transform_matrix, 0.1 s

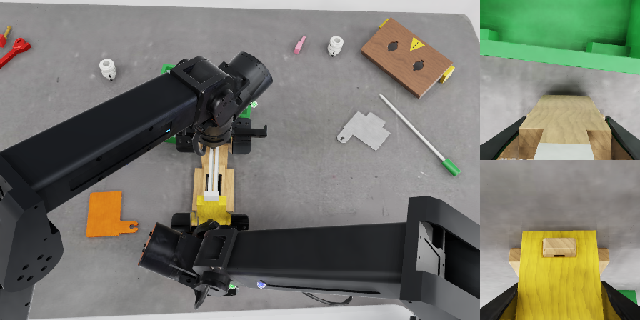R 235 7 45, 68 -3 -73, 4 100 0, 48. L 350 1 89, 27 -2 -96, -4 -100 0, 48. Camera 1 4 704, 46 -7 -89, -4 -100 5
right matrix: -0.731 0.043 0.681 0.235 0.033 0.999 -0.028 0.007 -0.682 0.002 -0.731 0.045; gripper: 0.048
left matrix: 0.963 -0.045 0.267 0.350 -0.042 -0.999 -0.016 0.001 0.267 0.005 -0.964 0.089; gripper: 0.048

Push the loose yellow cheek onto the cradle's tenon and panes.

right matrix: -0.697 0.055 0.715 0.242 0.047 0.998 -0.032 0.005 -0.716 0.011 -0.699 0.047; gripper: 0.003
left matrix: 0.967 -0.051 0.251 0.348 -0.049 -0.999 -0.016 0.002 0.252 0.003 -0.968 0.089; gripper: 0.004
